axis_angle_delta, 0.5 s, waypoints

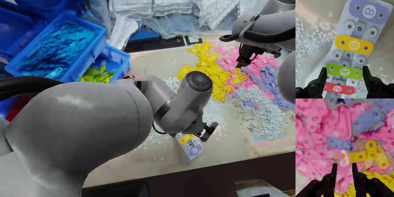R 642 -533 39, 0 1 -100, -92 40 0, 35. L 373 -168 43, -2 0 -100, -68 74 1, 73. Camera 154 -2 790, 44 -7 -90, -16 -99 0

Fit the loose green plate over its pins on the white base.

right position: 0.1 -0.2 -1.5; rotation: -0.65 0.25 -0.72 0.7; gripper: 3.5
left position: -0.1 0.0 -0.6; rotation: -0.89 0.39 0.24 0.2; gripper: 3.3
